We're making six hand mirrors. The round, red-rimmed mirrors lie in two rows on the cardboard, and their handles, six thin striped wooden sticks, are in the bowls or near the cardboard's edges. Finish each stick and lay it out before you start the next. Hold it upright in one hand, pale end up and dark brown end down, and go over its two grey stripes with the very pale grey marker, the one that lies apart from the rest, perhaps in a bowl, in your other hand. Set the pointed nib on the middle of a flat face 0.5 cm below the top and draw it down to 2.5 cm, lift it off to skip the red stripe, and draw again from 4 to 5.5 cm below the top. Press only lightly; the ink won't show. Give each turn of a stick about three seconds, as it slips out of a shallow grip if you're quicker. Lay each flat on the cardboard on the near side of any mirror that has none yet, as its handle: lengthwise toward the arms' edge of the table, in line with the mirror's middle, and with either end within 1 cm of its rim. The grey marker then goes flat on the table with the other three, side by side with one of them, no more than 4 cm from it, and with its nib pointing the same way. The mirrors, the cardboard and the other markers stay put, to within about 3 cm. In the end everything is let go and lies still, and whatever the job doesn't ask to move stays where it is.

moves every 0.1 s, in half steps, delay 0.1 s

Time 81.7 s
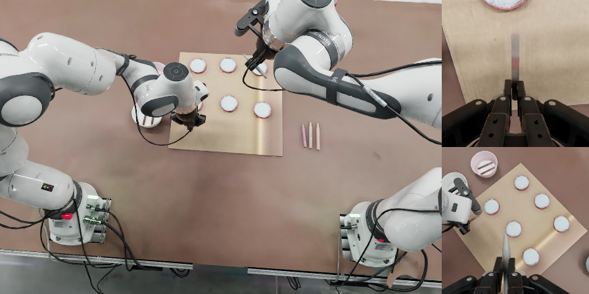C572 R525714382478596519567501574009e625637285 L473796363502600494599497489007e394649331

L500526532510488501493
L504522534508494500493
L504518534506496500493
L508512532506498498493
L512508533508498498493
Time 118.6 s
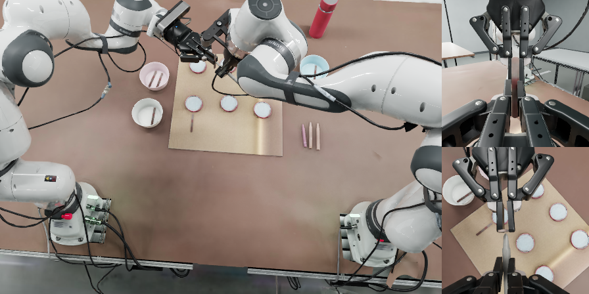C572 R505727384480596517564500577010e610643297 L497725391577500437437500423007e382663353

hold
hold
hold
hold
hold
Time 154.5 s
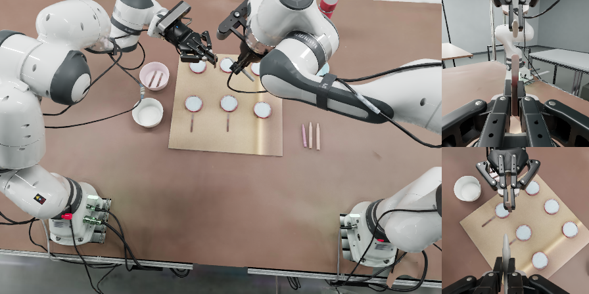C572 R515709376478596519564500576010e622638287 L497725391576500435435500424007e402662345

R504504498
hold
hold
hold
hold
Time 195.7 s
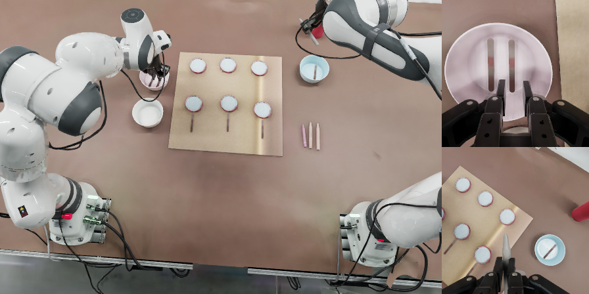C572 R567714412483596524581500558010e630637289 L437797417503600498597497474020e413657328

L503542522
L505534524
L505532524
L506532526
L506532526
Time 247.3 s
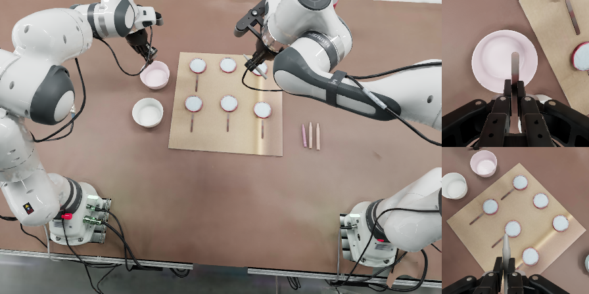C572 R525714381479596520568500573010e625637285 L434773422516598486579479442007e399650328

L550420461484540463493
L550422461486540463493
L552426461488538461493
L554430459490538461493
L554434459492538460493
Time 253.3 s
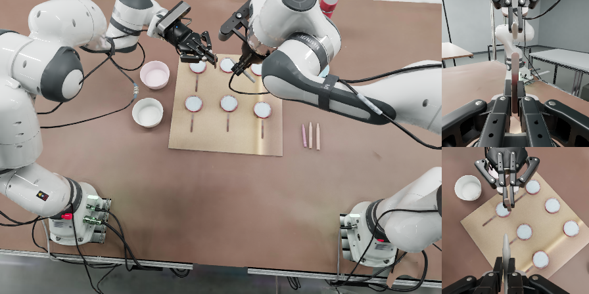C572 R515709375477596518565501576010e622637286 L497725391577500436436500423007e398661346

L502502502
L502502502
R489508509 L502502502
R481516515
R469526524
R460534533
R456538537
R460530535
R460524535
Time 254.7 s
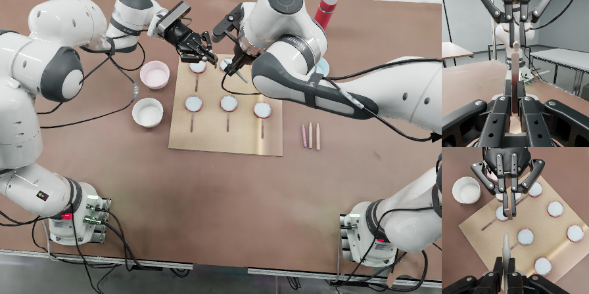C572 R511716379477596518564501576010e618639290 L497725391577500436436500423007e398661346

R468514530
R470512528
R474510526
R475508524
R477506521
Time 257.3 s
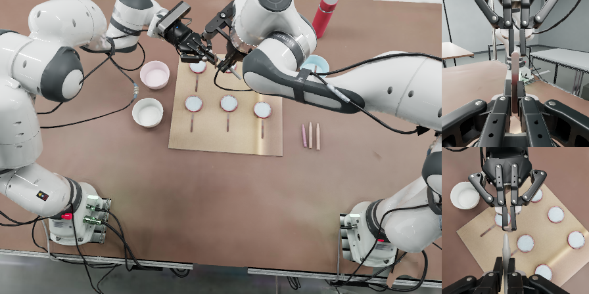C572 R506718382477596519564501576010e613641294 L497725391577500436436500423007e398662346

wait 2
R498500504
R496500506
R495500508
R493502510
R493502510
R491502513
R491502513
R491502513
R491502513
R491502513
R491502513
R491502511
R493502510
R496502506
R500500504
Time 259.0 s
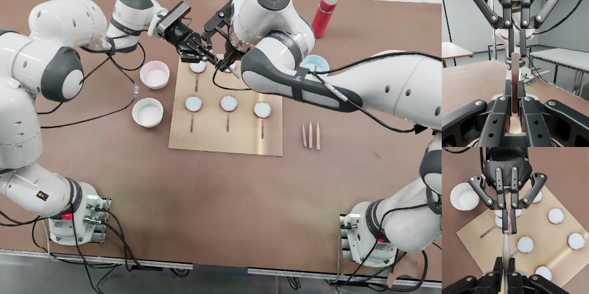C572 R505718384477596519564501576010e613641295 L497725391577500436436500423007e398662346

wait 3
R500502500
R500506500500498498491
R500510500
R498514500
R498516500
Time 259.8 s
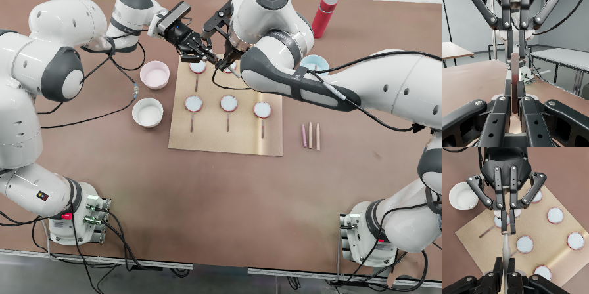C572 R505718384478596519564500576010e612641296 L497725391577500436436500423007e398662346

R498516500498498498491
R498516498
R498514498
R498514498
R498512498500498498491
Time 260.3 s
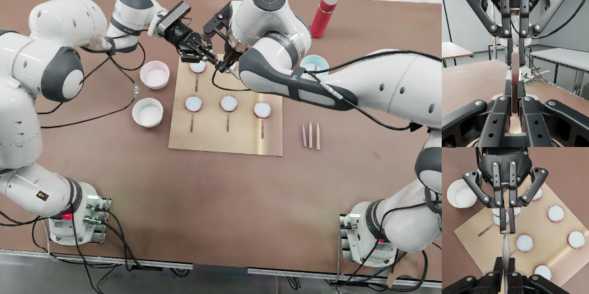C572 R505721384479596518564500576010e611642296 L497726391577500436436500423007e398662346

R498510498
R498510498
R496508498
R496506498
R501504492
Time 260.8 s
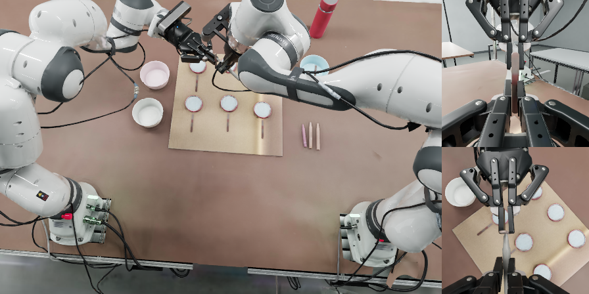C572 R506722384480596517564500577010e611642297 L497726391577500436436500423007e398662346

R507504488
R511506485
R513510483
R513516485
R513520485
R511520487
R507518490
R505514492
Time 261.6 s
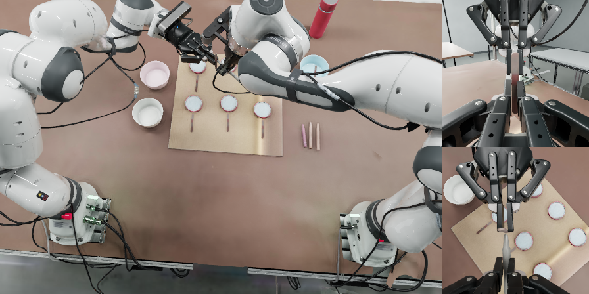C572 R506725384481597517564500577010e611642297 L497725391577500436436500423007e398662346

R504512494
R504510494
R504510494
R504510494
R504508494
R503506492
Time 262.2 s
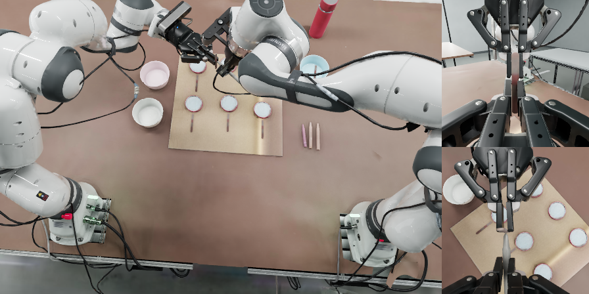C572 R506726384480597517564500577010e611642297 L497725391577500436436500423007e398662346

R505502492
R504498494
R504494494
R504492494
R504492494
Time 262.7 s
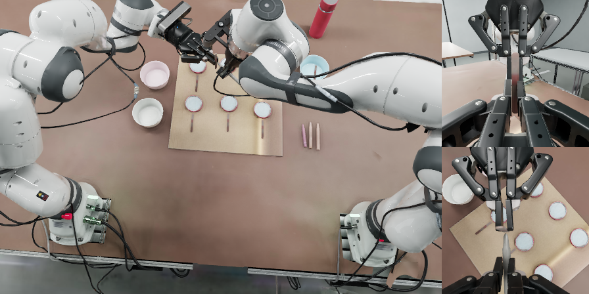C572 R506727384480596517564500577010e611642297 L497726391577500436436500423007e398662346

R504496494
R502498496
hold
hold
hold
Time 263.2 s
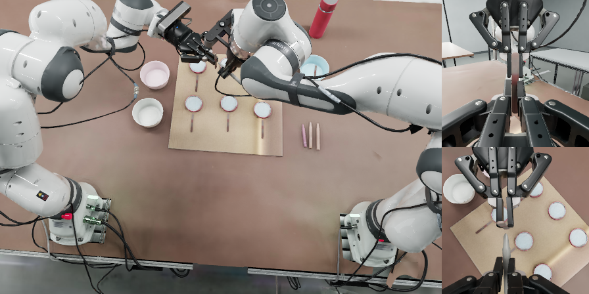C572 R507726383479596518564499577010e612642296 L497725391577500436436500423007e398662346

hold
R494502502
R492502504
R490500507
R489500509
R487500509
R487500511
R487500511
R487500511
R487500511
R487500511
R487502511
R491504509
R494506504
R498504502
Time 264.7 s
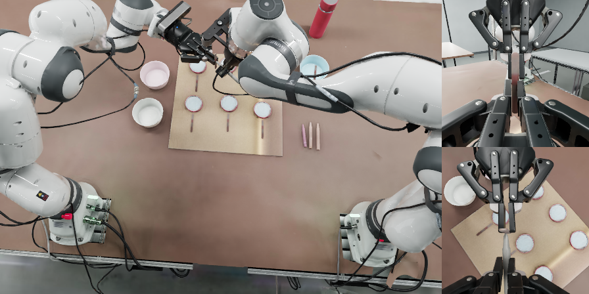C572 R505726384479596518564500577010e611642297 L497725391577500436436500423007e398662346

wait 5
R500500500
R500502500498502500491
R500506500
R500510500
R500514500
R500518500496502498491
R500518500
R500518500
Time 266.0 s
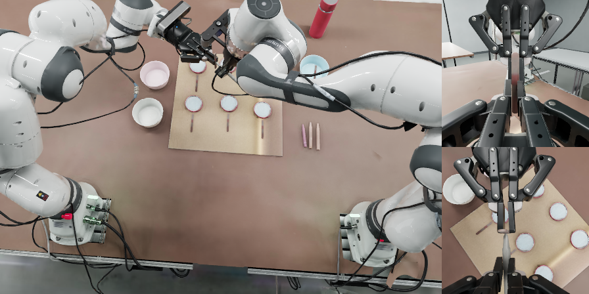C572 R505728384480597517564500577009e610643298 L497725391577500436436500423007e398662346

R500514500
R498510500
R498508500
R498508500
R504506496
R511506489
R533504480
R556502468
R583490479500504500491
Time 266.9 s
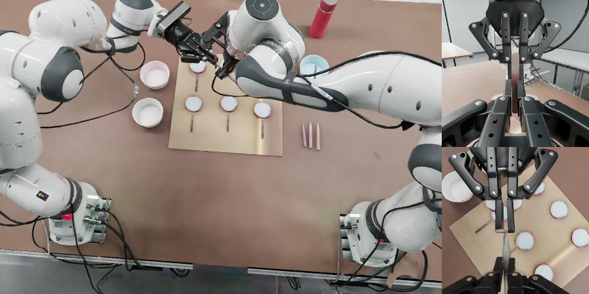C572 R506730383481597516564500577009e610643298 L497725391577500436436500423007e398662346

R602478490500506502491 L498502504
R596474496502506504491 L496502504
R597470508500506504491 L496502504
R593472518500506504491 L496502504
R581478517500504504491 L496502504
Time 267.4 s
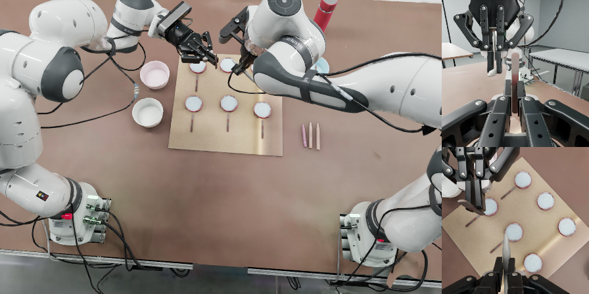C572 R519726386483597518567498574009e616640293 L498725391577500436436500423007e398662346

R583478521498504504491 L496502504
R585476521498506504491 L498502504
R577478515498504504491
R579474515498504504491
R577476513496504504491
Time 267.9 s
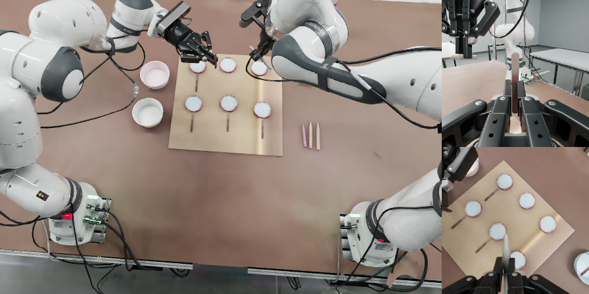C572 R532721395483596521571498571010e621638292 L497725391577500436436500423007e398662346

R575476511496504504491
R558484500
R548486497498502504491
R542490493498502504491
R540492494
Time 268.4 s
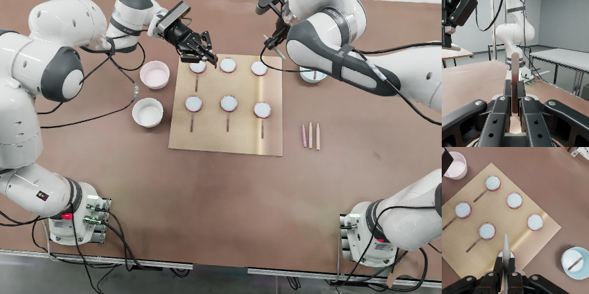C572 R541716400482596522573498568009e624638290 L497725391577500436436500423007e398662346

R540492494496502504491
R537494490
R533494488496502504491
R531494488498502504491
R531494488498504504491
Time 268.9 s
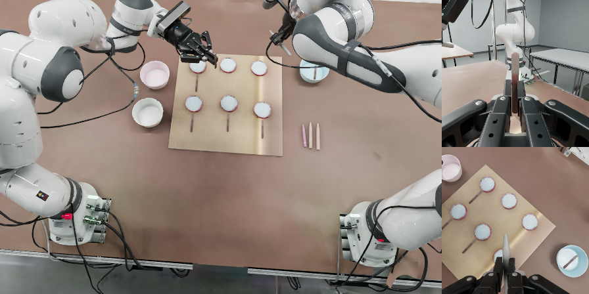C572 R545715403482596523575498566009e625638290 L497725391577500436436500423007e398662346

R531494488498504504491
R527496484
R523498483
R519500479
R517502479
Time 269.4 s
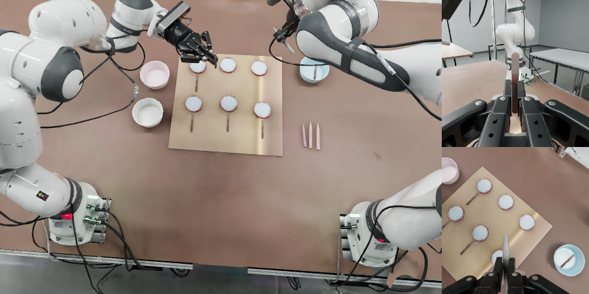C572 R547714404482596524576498565009e626638290 L497725391577500436436500423007e398662346

R517502479
R517502479
R515500479
R509500483
R503500490
R498500496
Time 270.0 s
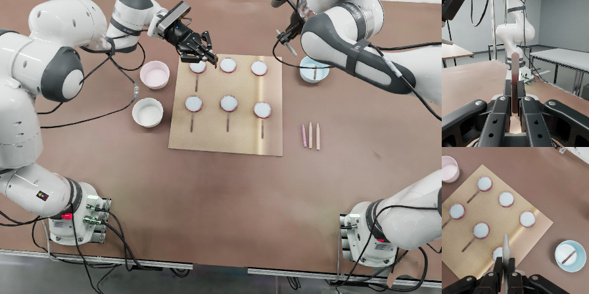C572 R550714402481596522577500564009e628637288 L497725391577500436436500423007e398662346

R496502500
R494502504
R496502506
R496500506
R496500506
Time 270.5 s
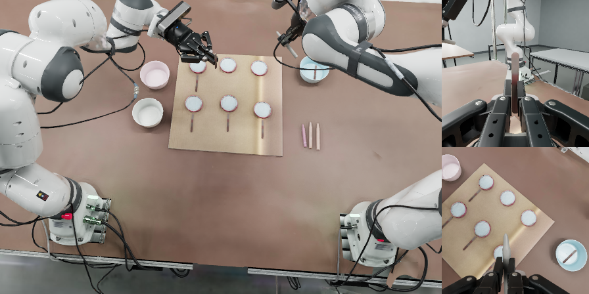C572 R550714401481596522576500565009e628637287 L497725391577500436436500423007e398662346

R496500506
R496500506
R496500506
R496500506
R496500506
R496502506
R496502506
R498502504
R498500504
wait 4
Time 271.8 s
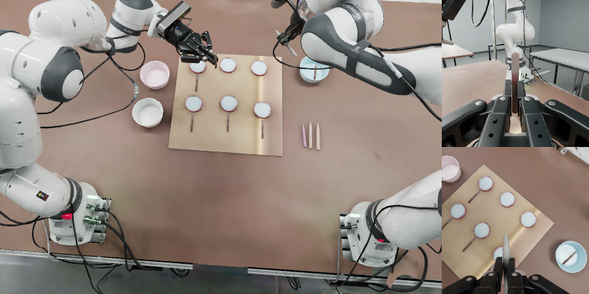C572 R549714402481596523576500565009e628637287 L497725391577500436436500423007e398662346

L500508504499500508493
L502516506495498516493
L505528510494498526493
L507540512492500537493
L507546512491500545493
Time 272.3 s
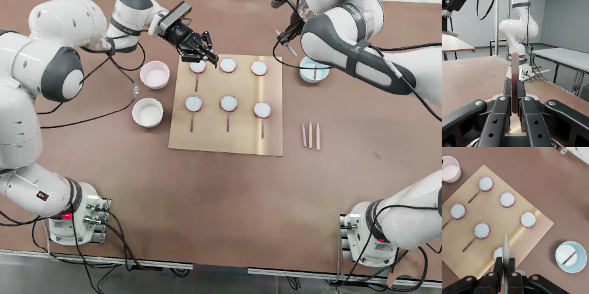C572 R549714402481596523576500565009e628637287 L498728393578504438438493422007e398662346

L509548511489500551493
L509550513489498553493
L509552513489496555493
L509554515489494555493
L507554516489492555493
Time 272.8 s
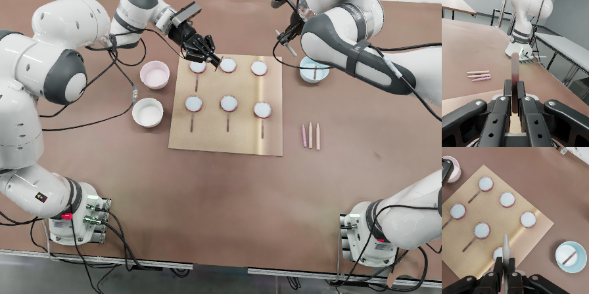C572 R549714402481596523576500565009e628637287 L500736396576522439447468422007e400662345

L507554518489488555493
L505554518489488555493
L505554518489486555493
L505552518491484555493
L505554520491482553493
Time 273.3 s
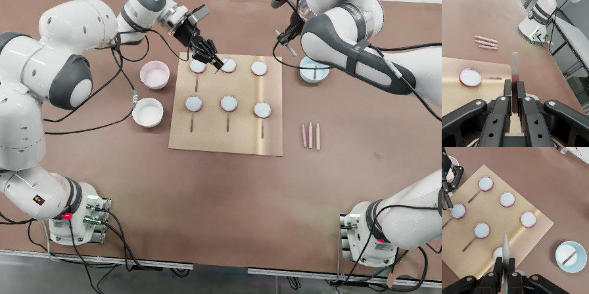C572 R549714402481596522576500565009e628637287 L501746399571542443469446422007e404662343

L505552520493480553493
L503554520493480553493
L503552520493478553493
L503552520495476550493
L503552522495474550493
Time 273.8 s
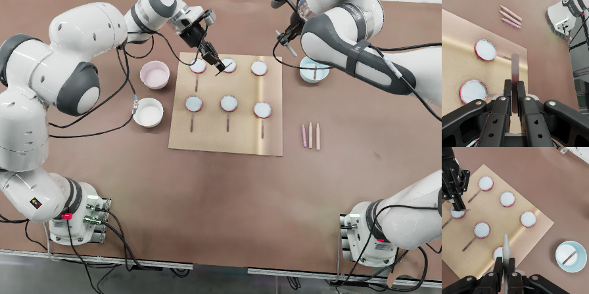C572 R549714402481596522576500565009e628637287 L503755402563560450500436423007e409663340

L503552522497474550493
L503552522499472548493
L503552524499470548493
L503552524501468548493
L501552524501468546493
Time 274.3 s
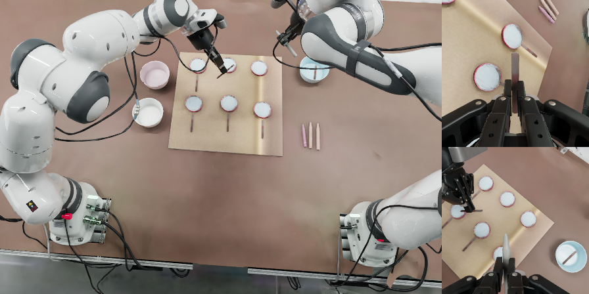C572 R549714402481596522576500565009e628637287 L505764405552575459534438429007e414665338

L501550524503466546493e535522490
L502550526505466544493e535524490
L502548526505464544493
L504548526507464542493
L502550526507462542493
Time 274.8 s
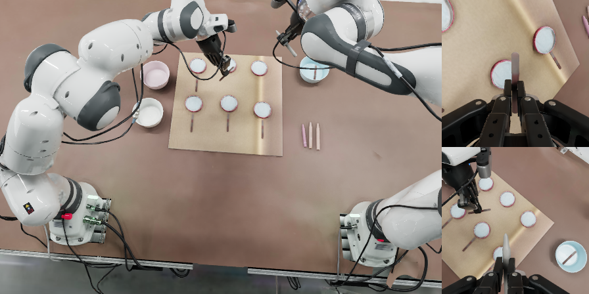C572 R549714402481596522576500565009e628637287 L506773409538587469565451441007e420668336

L504550528511462541493
L502550528510460539493
L502548528512460539493
L500548528514460537493
L500548530516460537493
